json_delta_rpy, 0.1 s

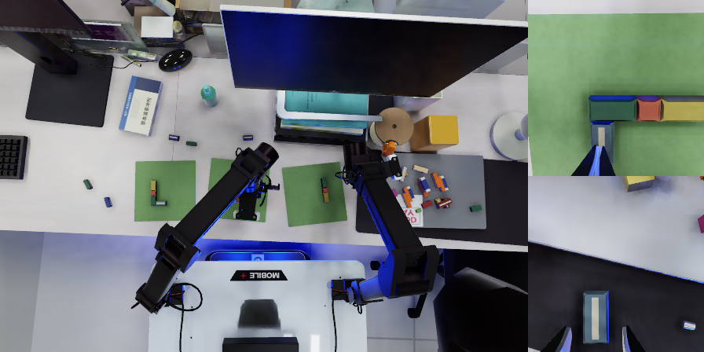R 362 -353 23, 10 -48 -87, -98 -20 0, 32. L 307 23 35, -26 2 -97, 10 99 -1, 0. Camera 273 4 958, 9 -3 -100, -1 -100 3

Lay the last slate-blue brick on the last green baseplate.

{"right": {"position": {"x": 0.0, "y": 0.0, "z": -0.3}, "grip": 0.36}}
